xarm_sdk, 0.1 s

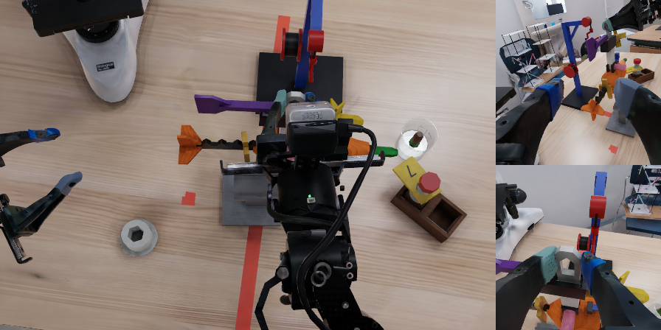R 349 -32 266, 95 18 -26, 18 -98 -2, 22. L 257 205 259, 56 -82 11, -80 -57 -17, 45. Camera 56 -18 910, 31 4 -95, 12 -99 0
right.set_servo_cartesian([349.2, -32.2, 265.8, -176.2, -74.8, 6.7])
right.set_gripper_position(200)
left.set_servo_cartesian([257.0, 204.8, 258.7, -58.1, -78.2, -177.2])
left.set_gripper_position(410)

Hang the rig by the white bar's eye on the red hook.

right.set_servo_cartesian([362.9, -41.4, 260.4, -178.5, -75.2, 8.5])
right.set_gripper_position(0)
left.set_servo_cartesian([256.9, 204.7, 258.7, -58.5, -78.2, -176.8])
left.set_gripper_position(422)
